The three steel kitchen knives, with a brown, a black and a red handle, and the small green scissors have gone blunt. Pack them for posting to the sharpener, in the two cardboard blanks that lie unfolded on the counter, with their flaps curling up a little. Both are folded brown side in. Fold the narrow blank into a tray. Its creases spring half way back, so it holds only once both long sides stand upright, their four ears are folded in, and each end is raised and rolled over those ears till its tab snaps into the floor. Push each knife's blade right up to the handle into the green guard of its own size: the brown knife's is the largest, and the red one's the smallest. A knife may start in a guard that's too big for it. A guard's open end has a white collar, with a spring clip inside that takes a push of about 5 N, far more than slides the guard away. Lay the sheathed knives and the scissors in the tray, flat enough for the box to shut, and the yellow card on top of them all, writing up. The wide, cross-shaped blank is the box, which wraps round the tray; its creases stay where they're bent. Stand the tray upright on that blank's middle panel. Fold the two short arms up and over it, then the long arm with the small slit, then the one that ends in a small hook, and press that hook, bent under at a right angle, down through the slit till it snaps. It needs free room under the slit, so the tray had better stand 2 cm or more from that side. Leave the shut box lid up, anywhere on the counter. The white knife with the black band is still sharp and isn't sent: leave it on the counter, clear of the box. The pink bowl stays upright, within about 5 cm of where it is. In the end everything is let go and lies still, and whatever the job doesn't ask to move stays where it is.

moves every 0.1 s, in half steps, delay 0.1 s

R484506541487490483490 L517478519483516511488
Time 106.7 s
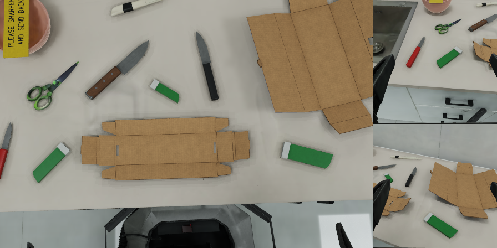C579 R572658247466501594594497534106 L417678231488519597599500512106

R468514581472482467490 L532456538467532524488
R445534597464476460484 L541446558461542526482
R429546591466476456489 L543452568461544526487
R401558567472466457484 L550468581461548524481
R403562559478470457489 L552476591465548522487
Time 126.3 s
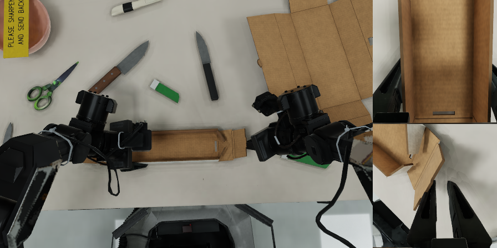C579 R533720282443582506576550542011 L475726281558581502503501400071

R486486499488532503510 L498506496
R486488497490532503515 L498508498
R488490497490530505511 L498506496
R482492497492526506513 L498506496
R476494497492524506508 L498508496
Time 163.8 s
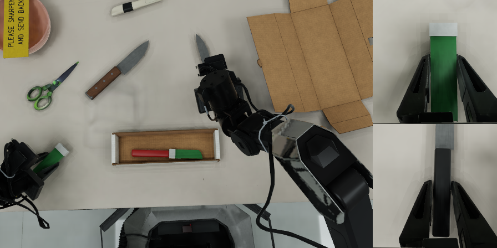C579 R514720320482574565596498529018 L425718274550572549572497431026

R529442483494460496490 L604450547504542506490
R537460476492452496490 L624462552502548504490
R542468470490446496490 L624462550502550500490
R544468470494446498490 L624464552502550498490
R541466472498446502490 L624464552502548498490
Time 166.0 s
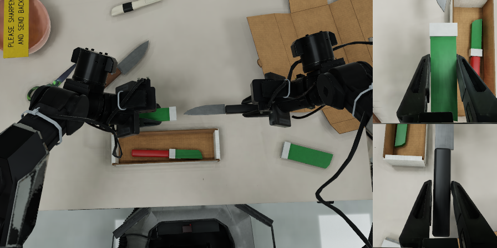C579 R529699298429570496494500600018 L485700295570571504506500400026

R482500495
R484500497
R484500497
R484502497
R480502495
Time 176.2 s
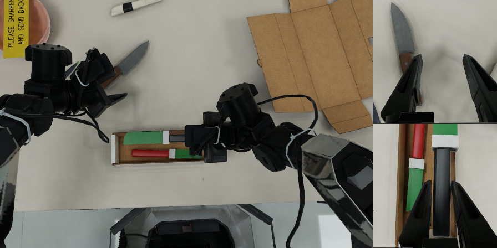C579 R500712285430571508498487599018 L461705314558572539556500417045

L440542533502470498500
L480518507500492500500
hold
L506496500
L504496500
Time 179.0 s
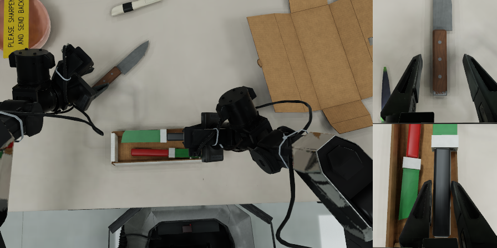C579 R498717286427567510499483599018 L450712320550571549571499429045

R506524490494500494490
R506522490494500494490
R506522490494500496490
R506520490494500496490
R506520490494500494490
R507520488494500494490
R507520488494498494490
R508520490494500494490
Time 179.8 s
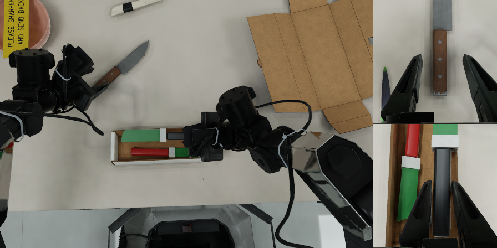C579 R498717287427567511499483599018 L450712320550571549571499429045

R508520490494500496490
R507518488494500496490
R507518488494500496490
R507518488494500496490
R507518488494500494490
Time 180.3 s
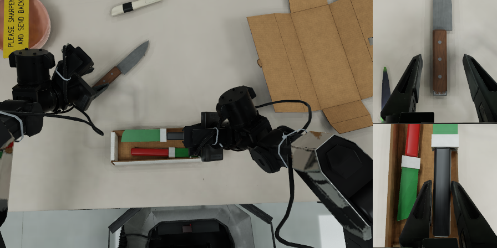C579 R498717287427567511499483598018 L450712320550571549571499429045

R507510486494500494490
R507504486494500494490
R509498486496500496490
R506494490
R507498488
R498494492
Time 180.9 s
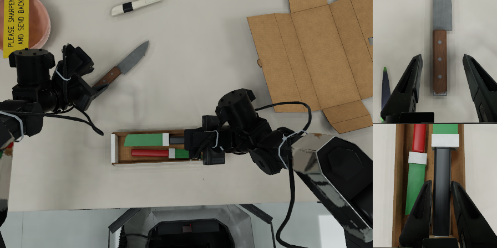C579 R500720283430571508498487599018 L450712320550571549571499429045

R490486505506500506490
R488486509506500506490
R490490509506500506490
R490488509506500506490
R492486508506500506490
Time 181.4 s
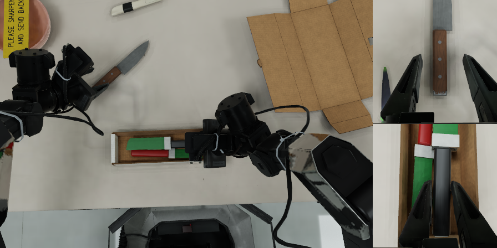C579 R500722283430571508498488599018 L450712320550571549571499429045

R494486506504498506490
R494486506504498504490
R494486506
R494486506504500504490
R494486506
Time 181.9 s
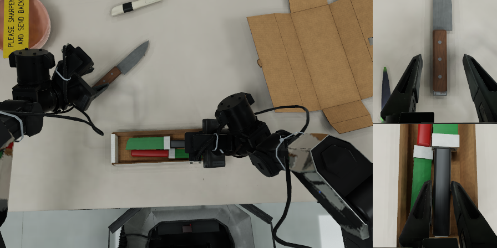C579 R500722283430571508498487599018 L450712320550571549571499429045

R496488506
R496488506
R498492504
R498494502
R498494502
R498494502
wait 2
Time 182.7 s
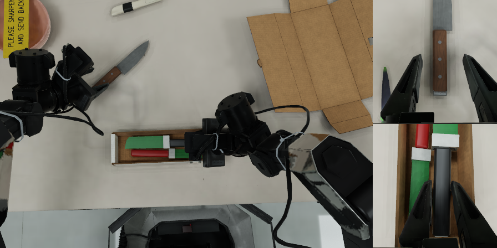C579 R500721283430570508498486599018 L450712320550571549571499429045

hold
hold
R500500498500500500514
R500500498500500500512
R500500498500500500509
R502504498
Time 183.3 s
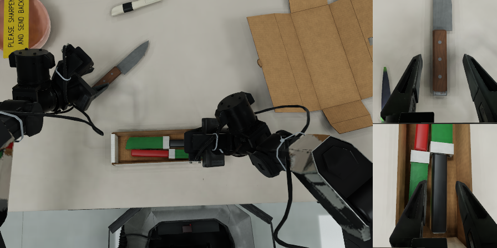C579 R499720283429570509498486599028 L450712320550571549571499429045

R502466498
R504428498
R538426500500504500506
R574446500498510500506
R617486492490516494510
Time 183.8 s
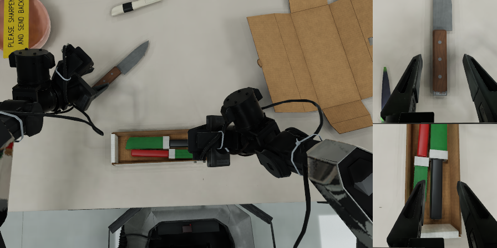C579 R504710283429570509499486599032 L450712320550571549571499429045

R637504487488518491508
R643508487488520491512
R643506487490520494508
R643508487490520494511
R643508487488522493508
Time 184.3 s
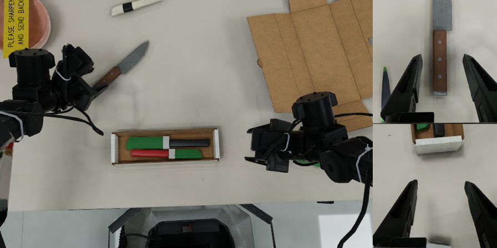C579 R536710280435575513512494599050 L450712320550571549571499429045

R641508487488522493512
R641508487490522494508
R586506492492516496500
R532502498494510500500
hold
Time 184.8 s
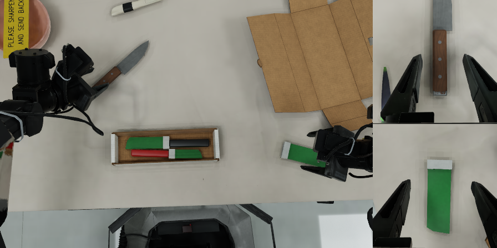C579 R564711277441579516526500597063 L450712320550571549571499429045

hold
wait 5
R500528500 L502528504
R500556500 L504554508500502500500
R500564496496498500500 L504566502
R500556492 L502564494
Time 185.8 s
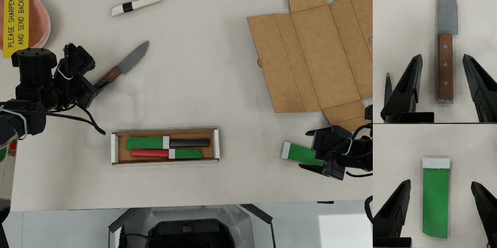C579 R564716278440578517526498597063 L450717322550570551571501429045

R500544498 L502544496
R500540496 L502536498
R500524496500500500469 L502522498500502500479
R500510496498500500469 L502512496500502500479
R500502498500500500482 L502506496498502500488
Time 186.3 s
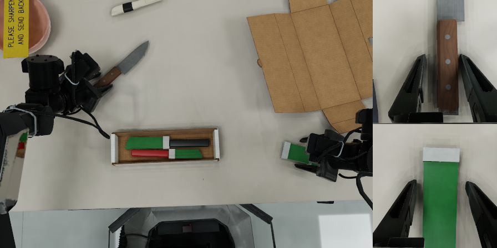C579 R564725278440579516525500597043 L451725322550570550570500429031

hold
L500502496
L500502498
R500502500500500500506
R500502500500500500490 L500502498500500500475
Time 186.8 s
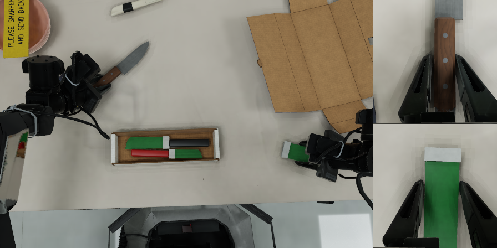C579 R564725278440578516525499597036 L451725321551571549570500428024

L500502498500500500475
L500500500500500500480
L500500500500500500480
L500500500500500500480
R500478500 L500480500
R500454500 L500460500
R486430507502496500490 L498436492500506502490
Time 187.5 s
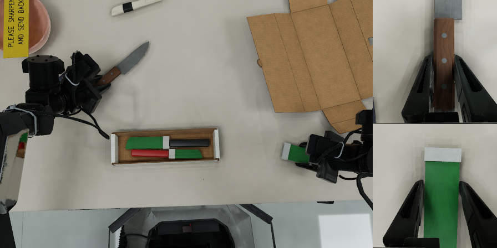C579 R564724276440579514525502597035 L451725320551572548570499428021

R471416523506494498490 L498412492504512502490
R430430535506488498490 L497414470504530500490
R396448545506482500490 L494432450502544502490
R378458546504476500490 L483450435498548502490
R376464544502476500490 L485452431500552500490
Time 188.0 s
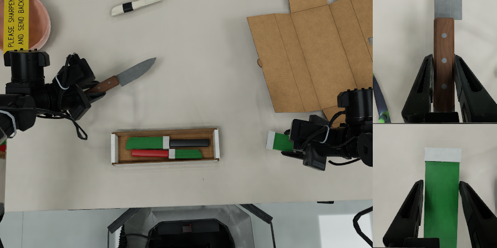C579 R550709283440579510518501598035 L451711310560573532547499412021

R376466546502476500490 L487450433502552496490
R376466546502478502490 L491450435500550494490
R375466548502478502490 L516464459500532496490
R375466548502478502490 L541476480500516496490
R386476532502486502490 L536488492500510498490
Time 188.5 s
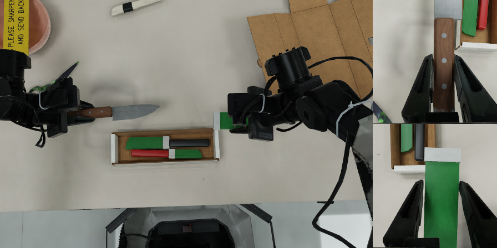C579 R520702293438579498499501600035 L451702296570571506510499400021

R397488517502492500490 L516492497
R440492503502494500490 L500494502
R476496501 L498496502
R500494504 L498496502
R502494502 L498496502
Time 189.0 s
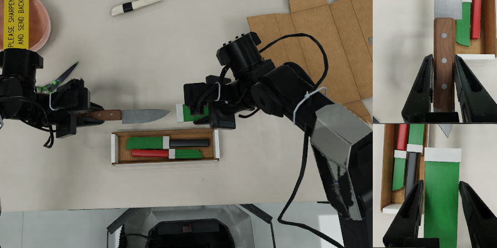C579 R504700296438579495493501600035 L455701295570571503506499400021

R500492502
R500492502
R500494500
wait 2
L506500500502498498490
L512500501502496500490
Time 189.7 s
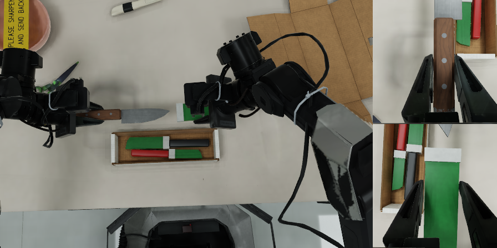C579 R504700297438579495493500600035 L455701295570571504506500400021

L516500499
L512498499
L506498498
hold
hold
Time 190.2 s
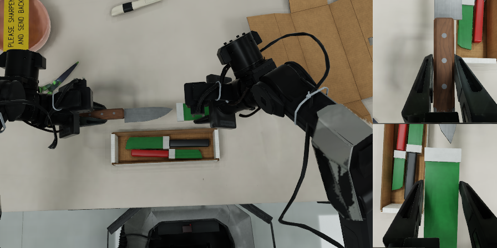C579 R504699297438579495493500600035 L456701295570571505508500400021

L506494500500498500490
L510490498
L508494498
L502498498
hold
hold
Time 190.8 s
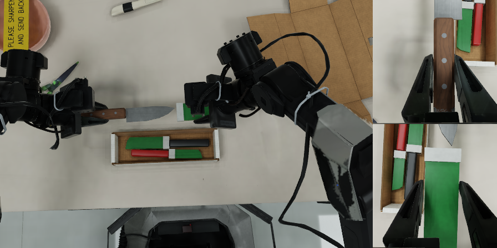C579 R504699297438579496493500600035 L457700295570571506509499400021

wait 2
L508498500502500502490
L514496499502500504490
L516496497
L516496499
L516500501
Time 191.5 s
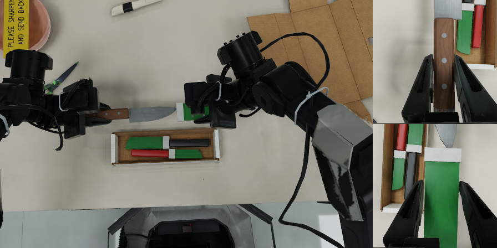C579 R504699297438579496493500600035 L459699295569572507509500400021

L518500501
L514500499
L508500498
hold
hold
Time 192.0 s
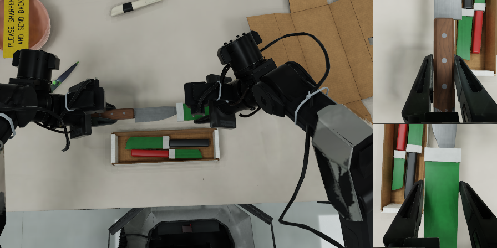C579 R504699297438579496493500600035 L462699295569572507509500400021

hold
R480502499 L522500501
R464500498 L538500504
R466502496 L532500500
R460498494 L534500498
R466500496 L532500500
R468502496 L532500500
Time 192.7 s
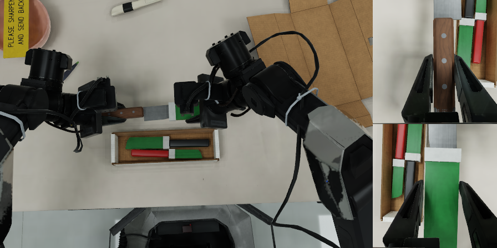C579 R499699297439579496494500600035 L467699295568573507510500401021

R472502495 L528500499
R478502497 L522500499
R478504497 L520500499
R476504497 L524500499
R472502495 L528500499
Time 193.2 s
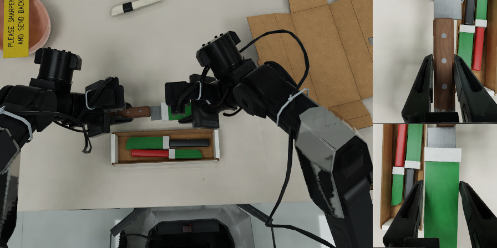C579 R496699297440580496494500600036 L470699296568573508511501401021

R468500494 L532498498
R468496492500496506490 L530494497
R468494492500496508490 L530492495500504494490
R468492490502496508490 L530492495500506494490
R468492490502496508490 L530492495500506494490
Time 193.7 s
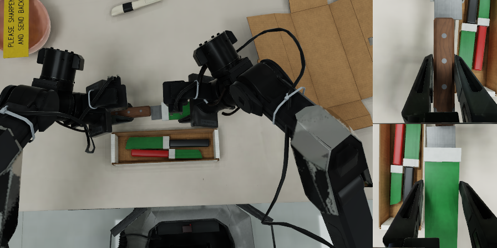C579 R496700297442581496495501600036 L470700296566575508512500401021

R468492490502496508490 L530492495500506494490
R468490490502496508490 L530492495500506492490
R468490490502496508490 L530492495500506492490
R468490490502496508490 L530492495500506492490
R468492490502496508490 L530490495502506492490
R468492490502496508490 L530492495502506492490
R468492490502496510490 L530492493500506492490
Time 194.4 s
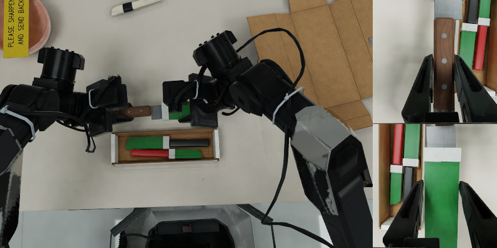C579 R496701297442582496495501600036 L470700296566575508512500401021

R468490490502494510490 L530494493500506492490
R468490490502494510490 L530492493500506492490
R468488490502496510490 L530492495500506492490
R468488490502496510490 L530492495500506492490
R462488490502496510490 L536492496500506492490
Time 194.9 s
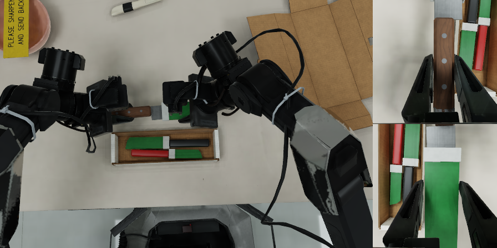C579 R496701297442582496496501600036 L470701296566575508512500401021

R456488490502494510490 L542490496500506492490
R456488490502494510490 L540490496500506492490
R457488488502494510490 L540488494502508492490
R459488486501494512490 L540488492502508490490
R459488486501494512490 L540488492502508490490
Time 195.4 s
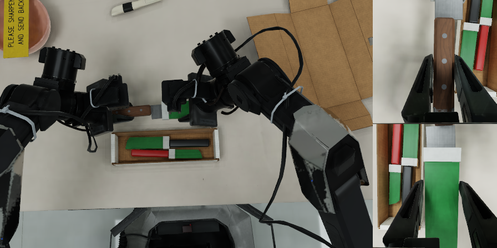C579 R496701298443582496496502600036 L470701297565576509513500401021

R459486486501494512490 L540490492500508490490
R459484486503494512490 L540488492500508490490
R459484486503494512490 L540488492502508490490
R459484486503494512490 L540488494502508490490
R459484488503494512490 L540486494502508490490
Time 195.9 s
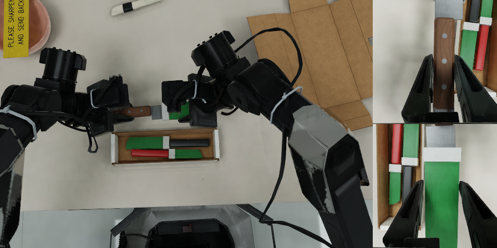C579 R496702298443582496496502600036 L470701296565576508513500401021

R459484488503494512490 L540486494502508490490
R459482488503494512490 L540486494502508490490
R459482488503494512490 L540486494502508490490
R459482488503494512490 L540486494502508490490
R500500500500500500490 L500500500500500500490
hold
R496498498 L504498500
R496500498 L504498500
R498500500 L500498502500504500490
R500500502500496502490 L498498504500508500490
R504500502 L496500506500510498490
R506502502500496500490 L494500508500510498490
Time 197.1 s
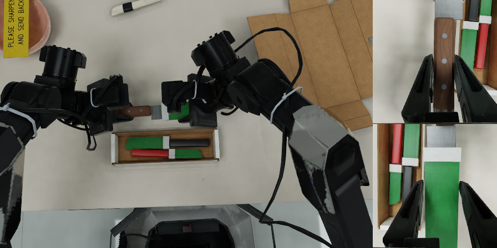C579 R496701298443582496495502600036 L470701297565576507510500401021

R506504502 L496500504500506498490
R504504502 L496502502
R504506502 L496504500
R504506502 L496504500
R504504502 L496502500
R504504500
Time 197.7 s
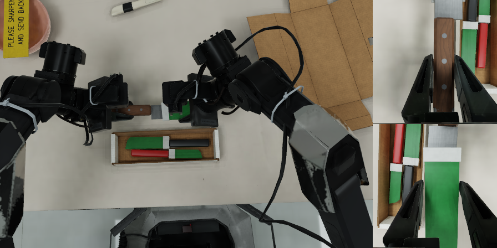C579 R496701297443582495493501600036 L470701297566575504506500400021

R504504500
R504502502
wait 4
R494500500 L506502500
R488500499 L512502501
R488502497 L514500501
R482498497 L518500501
R478496495 L522498501
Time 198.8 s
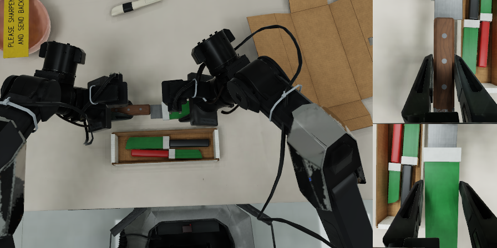C579 R496702298444582495494502600036 L470702298565576504507500400021

R476496495 L524498499
R476496493 L522496499
R478494491502496504490 L522496497
R478494491502496504490 L522494497
R478494491502496504490 L522494497
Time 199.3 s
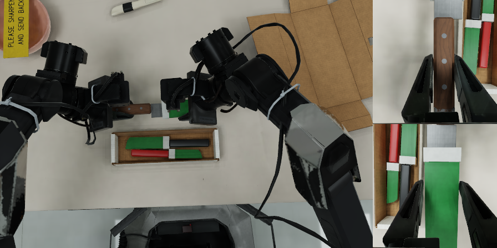C579 R496702299445583495495502600036 L470702298564577505508500400021

R480496491502496504490 L520494497
R486496491 L518494499
R496496498 L510496500
R498496500 L508498500
L506498498
